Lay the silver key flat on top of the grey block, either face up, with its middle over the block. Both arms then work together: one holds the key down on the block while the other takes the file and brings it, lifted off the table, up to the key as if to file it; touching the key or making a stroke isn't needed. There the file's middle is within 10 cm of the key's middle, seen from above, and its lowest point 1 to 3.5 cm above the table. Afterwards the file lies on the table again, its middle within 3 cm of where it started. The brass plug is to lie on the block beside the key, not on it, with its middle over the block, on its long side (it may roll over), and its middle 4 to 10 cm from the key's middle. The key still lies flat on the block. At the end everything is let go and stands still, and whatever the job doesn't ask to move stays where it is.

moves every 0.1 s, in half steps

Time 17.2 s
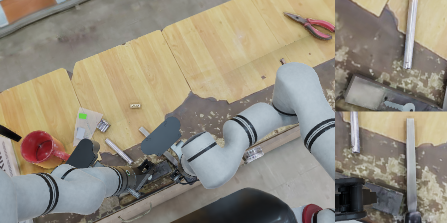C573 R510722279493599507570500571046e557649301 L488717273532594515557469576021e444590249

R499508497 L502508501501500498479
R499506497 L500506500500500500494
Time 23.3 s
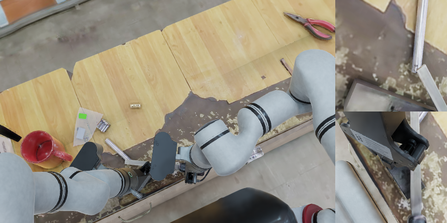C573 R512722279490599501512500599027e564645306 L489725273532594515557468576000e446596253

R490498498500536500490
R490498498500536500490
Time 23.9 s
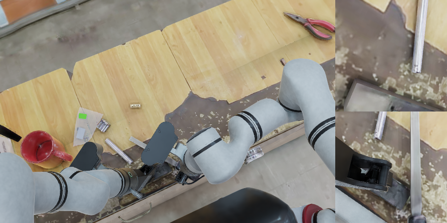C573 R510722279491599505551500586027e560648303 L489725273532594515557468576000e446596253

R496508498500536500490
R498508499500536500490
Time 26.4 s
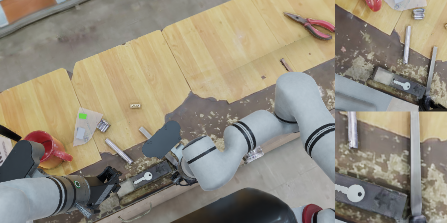C573 R509728278492599507570500571027e559654299 L473680263532594514557469576000e429572211

L495478502
hold
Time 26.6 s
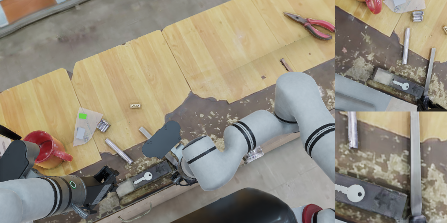C573 R509728278492599507570500571027e559654299 L472678263532594515557469576000e429571209

hold
hold
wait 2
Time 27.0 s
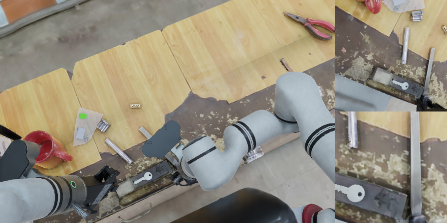C573 R509728278492599507570500571027e559654299 L472678263532594515557469576000e429571209

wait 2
R500496500500500500514
R500490500500500500514
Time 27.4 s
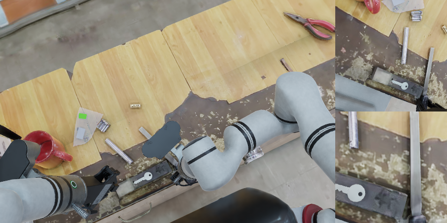C573 R509728278492599507570500571033e559654299 L472678264532594515557469576000e429571209

R501474503499500497512
R502462505
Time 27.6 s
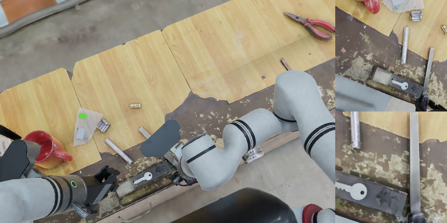C573 R509726278493600506570500572040e558653299 L472678264532594515557469576000e429571209

R502462534497504497500
R505468557495506496500
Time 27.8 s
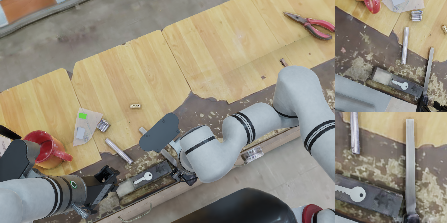C573 R509721281494600505570501571040e558650301 L472677264532594515557469576000e429571209

R505480551499506497500
R494488548499506497500
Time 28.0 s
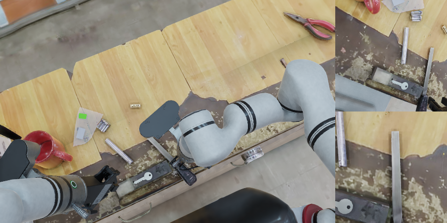C573 R509719286495600505571500570040e559648303 L472677264532594515557469576000e429571209

R480490559495504496500
R477488560497506497500
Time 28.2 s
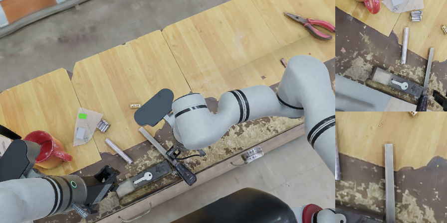C573 R507718292497600503572500569040e558645304 L472677264532594515557469576000e429571209

R478488547497506497500
R477490540
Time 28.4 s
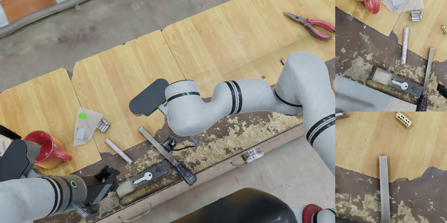C573 R505718297498600502573500568040e557643304 L472677264532594515557469576000e429571209

R479492537498504499500
R483494527
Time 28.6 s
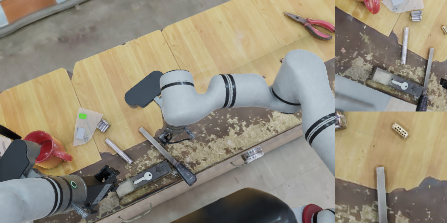C573 R503717300499600502574500567040e555642304 L472677264532594515557469576000e429571209

R489496519498504499500
R488496512
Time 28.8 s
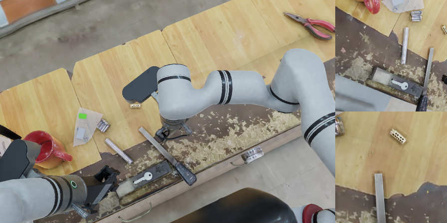C573 R502717302499600502575500567040e554641304 L472677264532594515557469576000e429571209

R487496509
R486496507498500499500
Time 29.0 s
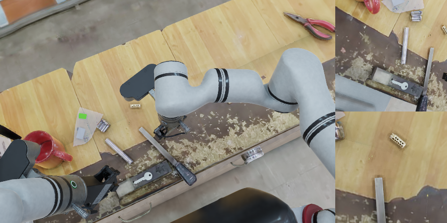C573 R501716303499600501575500566040e553640304 L472677264532594515557469576000e429571209

R489496506
R487498505
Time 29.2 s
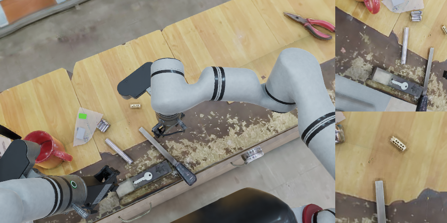C573 R500716304500600501575500566040e551639304 L472677264532594515557469576000e429571209

R487498505498502499500
R489498506
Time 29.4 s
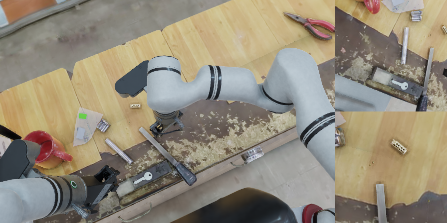C573 R499716304500600501575499566040e550638303 L472677264532594515557469576000e429571209

R493498501
hold
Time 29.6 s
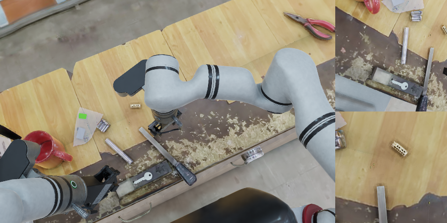C573 R498716305500600501575499566040e549638303 L472677264532594515557469576000e429571209

hold
hold
R482502511507514503505
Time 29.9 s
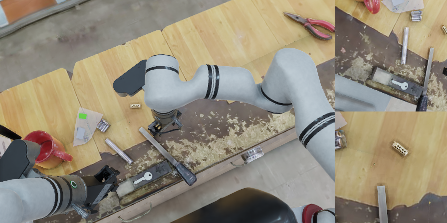C573 R498716305500600501575500566040e549638303 L472677264532594515557469576000e429571209

R465506524515526507505
R456510528521530507500
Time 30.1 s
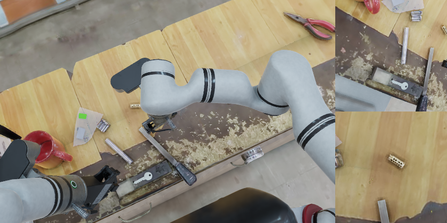C573 R494716307498600506582498558044e548638302 L472677264532594515557469576000e429571209

R459512527521530507500
R457510527521528507500
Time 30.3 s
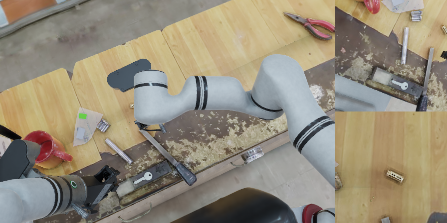C573 R489718311496599515589496545044e544639300 L472677264532594515557469576000e429571209

R458510529521530507500
R458510529521530507500
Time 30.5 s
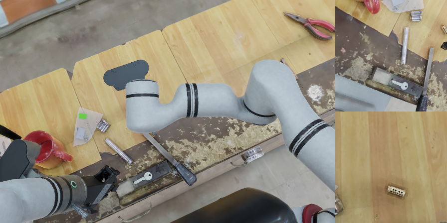C573 R486718313496598521593496536044e541639298 L472677264532594515557469576000e429571209

R460510530521530507500
R462508535521530507500
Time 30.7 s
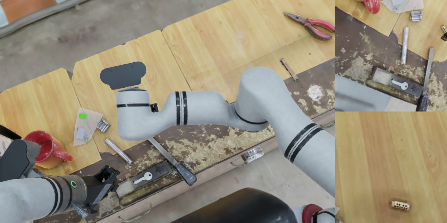C573 R481720317496595531598497522044e536639294 L472677264532594515557469576000e429571209

R466508535519528506500
R481506522512516503500
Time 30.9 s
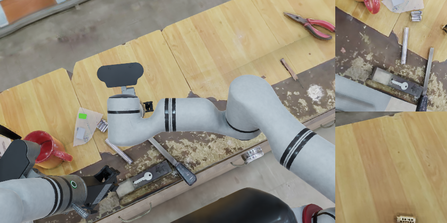C573 R478720321497593536599498513044e533639291 L472677264532594515557469576000e429571209

R488512517512512503500
R492518523514516504500
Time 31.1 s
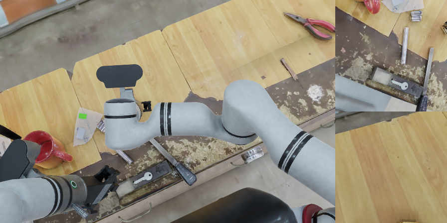C573 R477722323498591540600499507044e531639288 L472677264532594515557469576000e429571209

R493518521512516503500e477494474
R494512513506510501500e481490483
